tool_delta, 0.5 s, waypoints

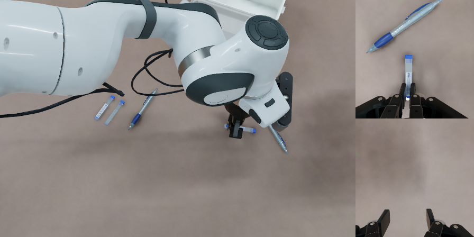R 484 676 435, 0 100 -1, -14 1 99, 61. L 142 784 356, 0 100 0, -17 0 -99, 10. Camera 799, 1 90 43, 100 -1 0

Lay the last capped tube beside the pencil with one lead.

R500501500500500500499 L499502487500500500515
